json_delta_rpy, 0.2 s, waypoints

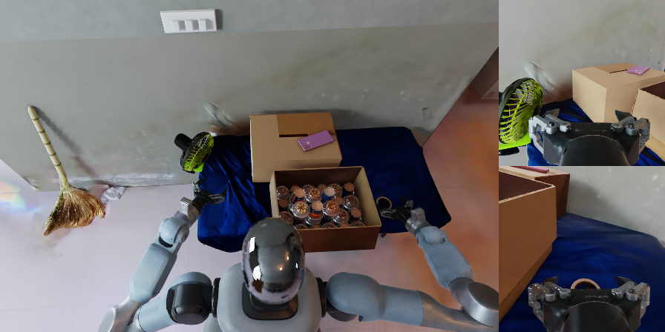R 478 -581 80, 84 14 -53, 28 -94 19, 103. L 492 185 229, 85 -44 -29, -46 -89 -1, 104. Camera -171 47 1320, 56 0 -83, -1 -100 -1

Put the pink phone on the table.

{"right": {"position": {"x": -4.3, "y": 12.7, "z": 1.5}, "rotation": {"roll": -8.3, "pitch": -6.1, "yaw": 5.5}, "grip": 1.00}, "left": {"position": {"x": 23.5, "y": -42.7, "z": 1.0}, "rotation": {"roll": 0.3, "pitch": 0.9, "yaw": -4.0}}}
